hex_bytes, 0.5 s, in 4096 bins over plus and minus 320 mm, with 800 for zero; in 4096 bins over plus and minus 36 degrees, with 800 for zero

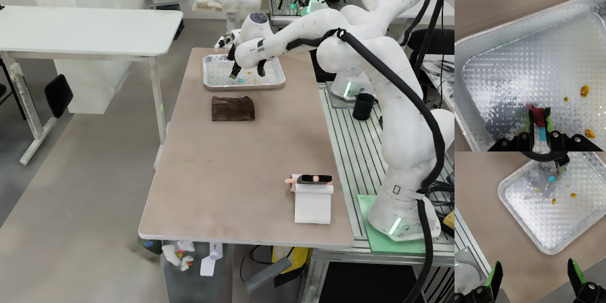R 267 619 1689, -28 90 -33, -85 -7 52, 87. L 31 834 1521, -26 89 37, 30 -29 91, 17. Camera 869, 0 64 77, 100 0 0

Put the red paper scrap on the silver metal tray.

8008008008008008000017FD7FB80C7FE7FA7FAA77
